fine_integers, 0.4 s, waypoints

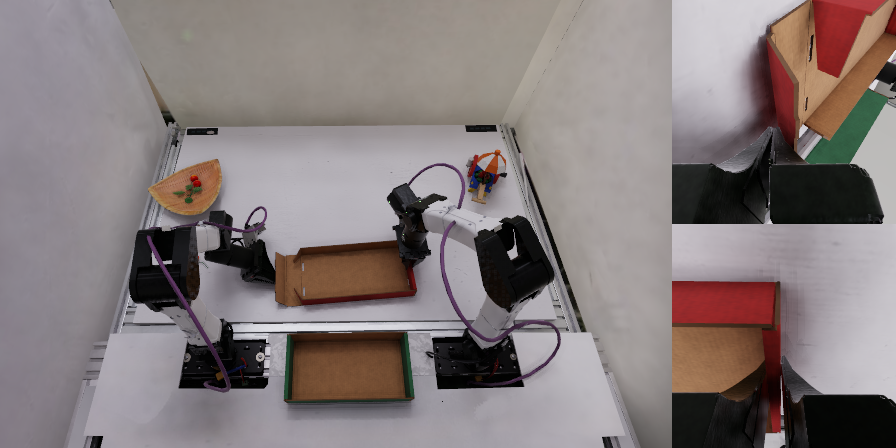R 245 -166 4, 10 2 -100, 9 -100 -1, 8. L 203 191 2, 5 -77 -64, 3 -64 77, 2. Camera -181 18 937, 51 1 -86, 0 -100 -1
24519,-16587,441,-31240,-1336,-1536,831,20254,19150,166,22660,531,395,248

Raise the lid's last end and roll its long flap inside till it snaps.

24551,-16570,435,-31239,-1295,-1560,0,21539,17484,2527,21717,929,632,2814
